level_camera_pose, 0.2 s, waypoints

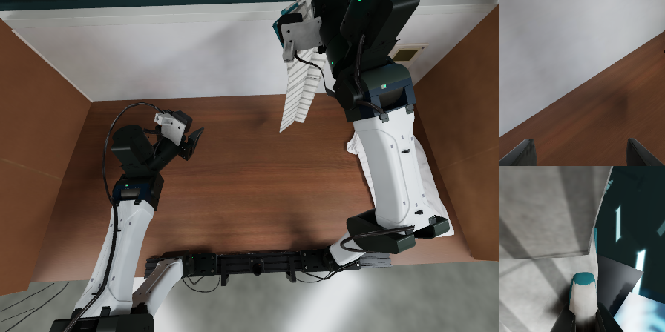R 145 236 447, -7 2 100, -37 -93 -1, 11. L -163 484 315, 47 28 84, 83 18 -53, 50. Camera 804, 0 93 37, 100 1 0
R536559362493502600463407499011 L459621329547528584583518447050

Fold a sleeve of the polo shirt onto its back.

R537560362495503600463407501000 L459621329547528584583518447051
